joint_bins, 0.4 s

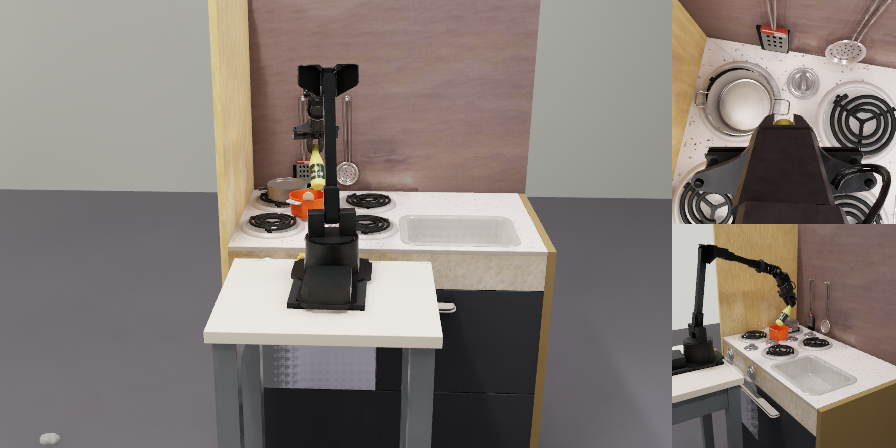R joints 9 10 8 3 41 -4, 408 67 150, 50 10 -86, 20 -98 0, 16. Camera -1419 -101 623, 94 6 -34, 7 -100 0

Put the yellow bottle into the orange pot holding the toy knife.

137 115 151 124 91 130 0
